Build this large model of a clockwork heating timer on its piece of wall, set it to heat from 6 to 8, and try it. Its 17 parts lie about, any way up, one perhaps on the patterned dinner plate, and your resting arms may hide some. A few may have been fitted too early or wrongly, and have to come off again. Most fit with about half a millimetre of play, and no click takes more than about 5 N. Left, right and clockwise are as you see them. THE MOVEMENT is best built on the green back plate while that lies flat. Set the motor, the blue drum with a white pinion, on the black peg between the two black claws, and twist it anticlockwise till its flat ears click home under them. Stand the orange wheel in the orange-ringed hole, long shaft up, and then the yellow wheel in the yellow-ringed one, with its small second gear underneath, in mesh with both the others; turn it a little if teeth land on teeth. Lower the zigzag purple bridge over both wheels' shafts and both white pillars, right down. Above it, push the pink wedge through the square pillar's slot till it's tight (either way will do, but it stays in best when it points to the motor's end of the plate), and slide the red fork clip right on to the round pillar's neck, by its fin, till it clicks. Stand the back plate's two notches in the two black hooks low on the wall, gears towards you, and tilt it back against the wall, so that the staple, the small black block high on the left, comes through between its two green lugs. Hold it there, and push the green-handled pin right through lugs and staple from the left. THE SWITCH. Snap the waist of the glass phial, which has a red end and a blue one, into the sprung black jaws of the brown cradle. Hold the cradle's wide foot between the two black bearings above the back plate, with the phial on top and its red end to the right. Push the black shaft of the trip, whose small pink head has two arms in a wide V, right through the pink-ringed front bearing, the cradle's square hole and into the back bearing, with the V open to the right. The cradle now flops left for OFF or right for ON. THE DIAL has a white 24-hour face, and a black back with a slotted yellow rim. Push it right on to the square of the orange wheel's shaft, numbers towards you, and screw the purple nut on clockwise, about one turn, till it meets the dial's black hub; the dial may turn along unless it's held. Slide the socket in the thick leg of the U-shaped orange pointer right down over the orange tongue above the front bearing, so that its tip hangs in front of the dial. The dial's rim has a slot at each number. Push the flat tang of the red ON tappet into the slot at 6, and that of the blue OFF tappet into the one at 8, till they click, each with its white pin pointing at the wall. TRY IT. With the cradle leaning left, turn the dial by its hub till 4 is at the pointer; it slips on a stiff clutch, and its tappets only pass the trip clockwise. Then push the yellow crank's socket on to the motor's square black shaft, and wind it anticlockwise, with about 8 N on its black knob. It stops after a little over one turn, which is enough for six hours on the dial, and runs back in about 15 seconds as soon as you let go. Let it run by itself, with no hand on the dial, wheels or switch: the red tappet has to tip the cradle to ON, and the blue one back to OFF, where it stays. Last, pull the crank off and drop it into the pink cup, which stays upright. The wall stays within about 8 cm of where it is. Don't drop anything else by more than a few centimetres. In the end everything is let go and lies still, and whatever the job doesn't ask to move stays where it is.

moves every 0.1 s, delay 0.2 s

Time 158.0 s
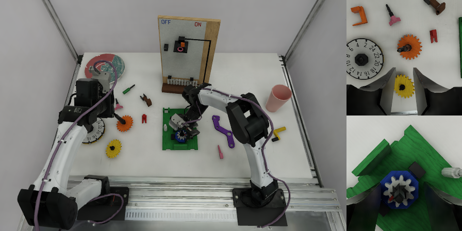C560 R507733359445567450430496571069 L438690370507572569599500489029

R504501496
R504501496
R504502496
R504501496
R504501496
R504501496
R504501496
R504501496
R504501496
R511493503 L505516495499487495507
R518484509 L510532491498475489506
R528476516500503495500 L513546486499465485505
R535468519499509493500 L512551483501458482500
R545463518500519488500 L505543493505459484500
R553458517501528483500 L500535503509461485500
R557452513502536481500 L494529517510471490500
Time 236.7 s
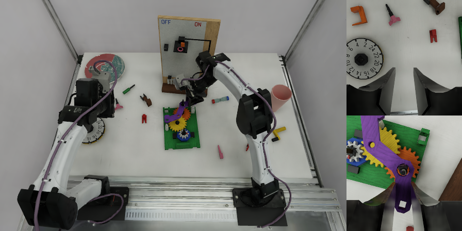C560 R516714391436573478468500595026 L438690370508572569599500489030

R499505499
R499504499
R499504499
R499504499
R499504499
R500504499
R500504500
R501504500
R500503500
R500504500
R500503500
R500503500
R500503500
R500502500
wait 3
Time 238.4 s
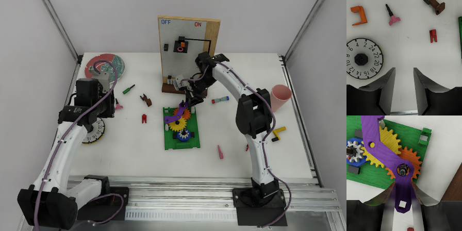C560 R516715391436574477468501595026 L438690370508572569599500489030

hold
R499503499
R498506499
R498506498
R498506499
R498505500
R499506501
R499507501
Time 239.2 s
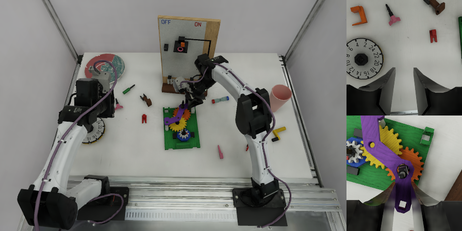C560 R516718390436574477467502594026 L438690370508572569599500489030

R499505501
R499503501
hold
hold
hold
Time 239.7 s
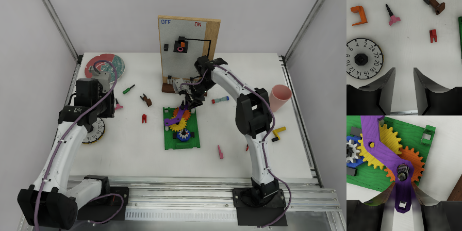C560 R516720391436574477467501594026 L438690370508572569599500489030

hold
R499501499
R499502499
R499502499
R498501500
R499503500
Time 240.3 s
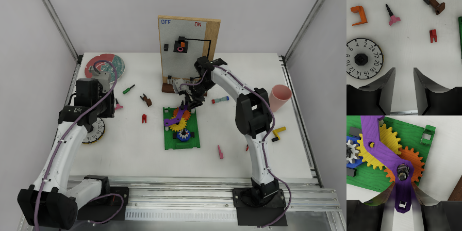C560 R515721391436574477468501595026 L438690370508572569599500489030

R499505500
R500508500
R499508501
R500509500
R500509500
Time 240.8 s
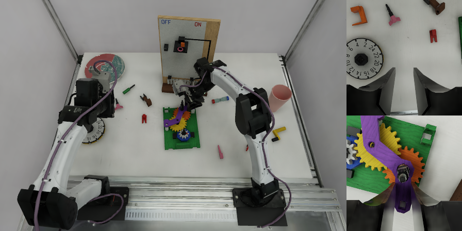C560 R515723391436574478468501595026 L438690370508572569599500489030

R500511500
R500511500
R500509500
R500506500
R500503500
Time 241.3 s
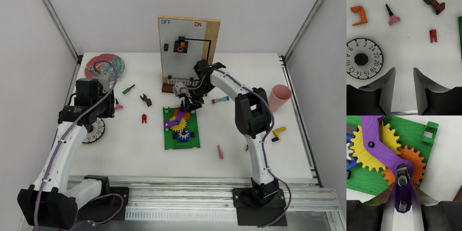C560 R515726391436574478468501595026 L438690370508572569599500489030

R500503500
R500502500
R500503500
R500502500
R500502500
R500502500
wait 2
R500501500500499500514
R500501499500499500512
R500501500500499500512
hold
R499495500
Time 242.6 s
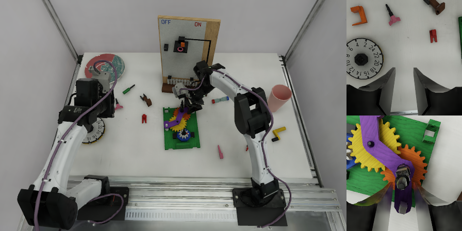C560 R515728390436574477468502595037 L438690370508572569599500489030

R499494501
R499494501
R499494501
R499494501
R499494501
R499495501
R499495502
R500495502
R500495502
R500495502
R500495502
R500495501
R500495501
R500496501
R500496501
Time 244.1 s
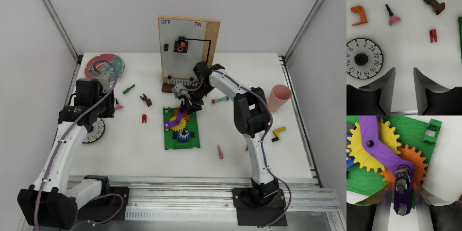C560 R515728391436574477467501594037 L438690370508572569599500489031

R500497500
R500498500
hold
hold
R501502499
R500502499
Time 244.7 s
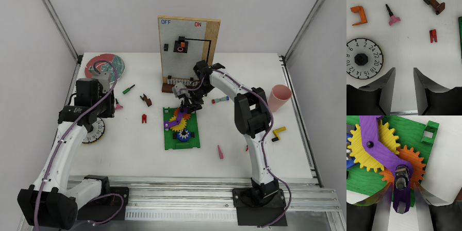C560 R515727391436574478467500594037 L438690370508572569599500489031

hold
hold
R500502499
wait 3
R510492502
R519482505
R528472500495506496489
R534467494490512491489
R540467478482522483491
R542467465477530476500
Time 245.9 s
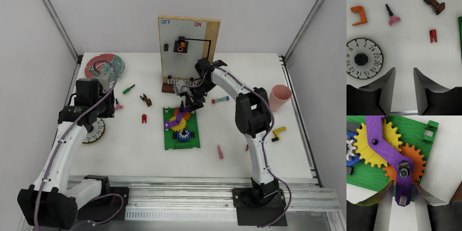C560 R518723391437574476468502595031 L438690370508572569599500489031

R541473458474537471500
R541482455473541468500
R540498456472544466500
R538509458472546465500
R535516460473547464500
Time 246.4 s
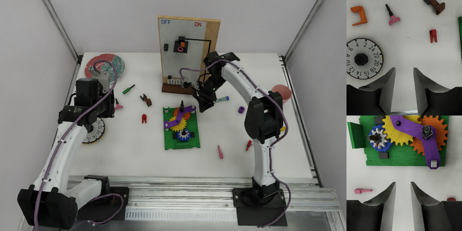C560 R532709379450584479510530595027 L438690370508572569599500489031

R532518462476547464500
R529517464480547464500
R527516466484547464500
R525516470489548463500
R524517473493548463500
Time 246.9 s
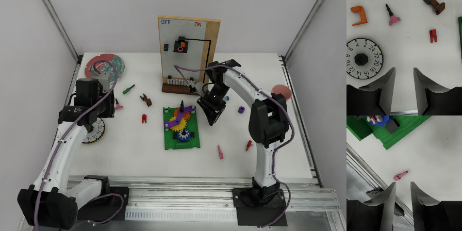C560 R541714365471592473563539567027 L438690370508572569599500489031

R522521478497545465500
R520525481499541468500
R515534486501531476500
R510541489502521483500
R507533495503512489500
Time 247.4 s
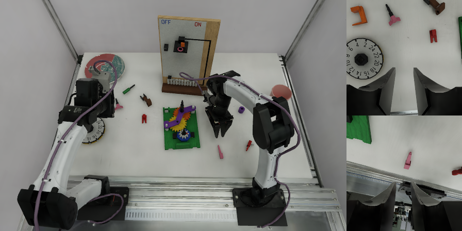C560 R549720354493595471597514522027 L438690370508572569599500489031

R504521502504507493500
R502511506504504495500
R503508504503502496500
R504507502501501496500
R505507500501501496500
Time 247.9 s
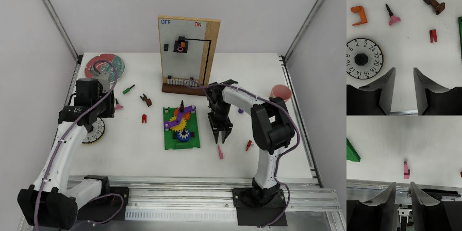C560 R550727351498596472599505509027 L438690370508572569599500489031

R505506499500501496500
R504505498500500497500
R502503499
R501502499
hold
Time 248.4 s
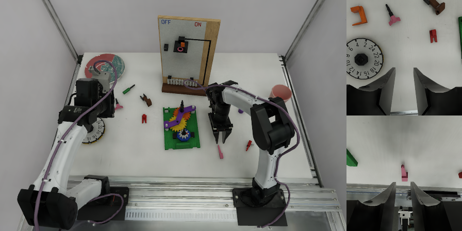C560 R551729352500597474600502508027 L438690370508572569599500489031

hold
hold
R500508497
R500514496
R500518495
R498517497
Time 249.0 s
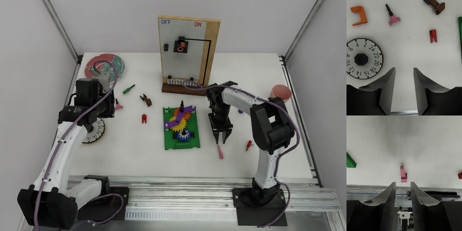C560 R551730351501597474600501508027 L438690370508572569599500489031

R497513499
R498512500
R498512499
R499513498
R499514498
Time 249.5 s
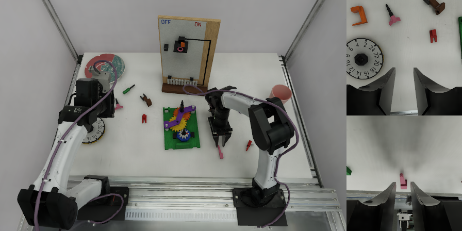C560 R551734350501597475600501509027 L438690370508572569599500489031

R499514498
R499511499
R499508499
R498505499
R498505499
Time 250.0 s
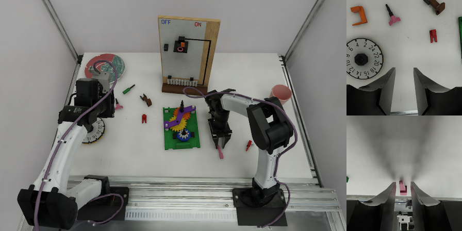C560 R551737349501597475600501509027 L438690370508572569599500489031

R499504498
R499502499
hold
hold
hold
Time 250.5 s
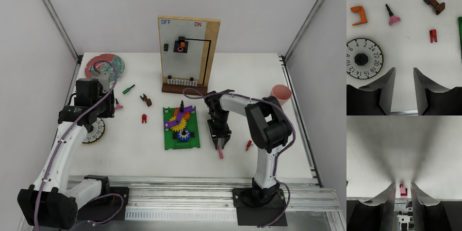C560 R551738349502597474600501509026 L438690370508572569599500489031

R500499500500501500473
R500500500500501500473
R500500500500500500484
R500500500500500500495
R500500500500500500495
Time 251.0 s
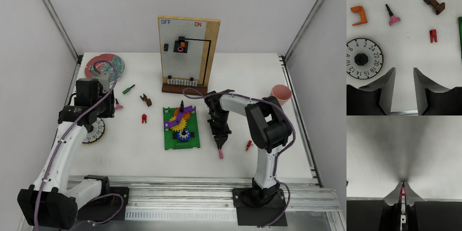C560 R551738349502597474600501508006 L438690370508572569599500489031

R500500500500500500495
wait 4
R500488500
R499476500501499501495
R493471504506490505495
R487467509512482510495
R479467514519471515495
R473469518524463519495
R469472521527459520495
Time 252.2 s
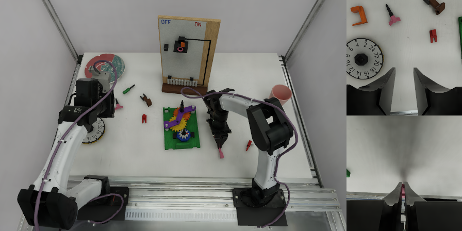C560 R549733349500598478598504519006 L438690370508572569599500489031

R467474520529456520495
R464474520530456519495 L520501507495503495500
R460472522532455518495 L540501513490506490500
R455470526533455518495 L558503516485509486500
R452470528535455518495 L570506512481510484500
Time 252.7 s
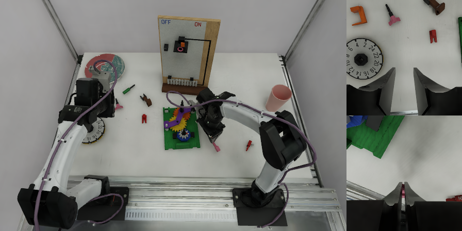C560 R540726352487599501579510561006 L440690372508572568599499489031

R446471531536456518495 L572509503479509484500
R442471533537456518495 L573510498477508484500
R434467534539456518495 L574513492475507486500
R429462533541457519495 L574515488473507487500
R425455528543458519495 L575517482472506489500
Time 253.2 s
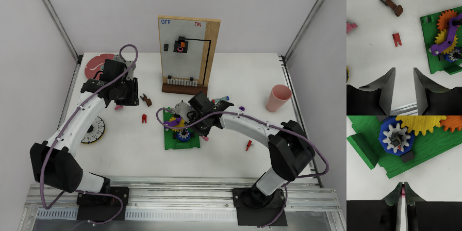C560 R524720359465591521537493593006 L464692379528582551596480479031

R423449523545460520495 L574519477471505490500
R424442517546462520495 L550513477478503493500
R425437512547463520495 L527507480485501496500
R445446510536473517495 L507500483491499498500
R464457510526483513495 L502496488494499498500
